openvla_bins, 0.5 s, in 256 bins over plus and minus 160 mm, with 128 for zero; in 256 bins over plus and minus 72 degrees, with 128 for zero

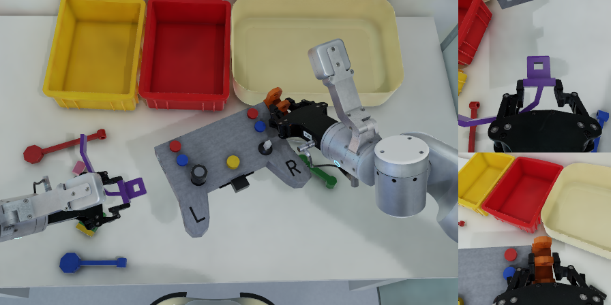R 91 -72 736, -45 -40 80, 88 -38 29, 24. L -191 71 757, 64 -12 76, 32 94 -13, 40. Camera 857, 3 -37 -93

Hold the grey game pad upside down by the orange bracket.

148 79 70 127 122 127 0 140 112 103 177 137 155 0
